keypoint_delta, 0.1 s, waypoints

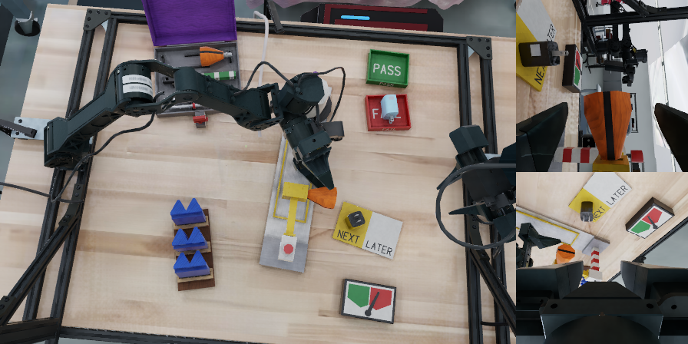R 328 724 151, -54 82 -20, 35 0 -94, 41. L 138 846 201, 43 9 -90, -2 -99 -11, 74. Camera 964, 0 97 26, 100 0 0

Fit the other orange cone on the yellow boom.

R500500500499501504502501496 L496496506499500498499508503
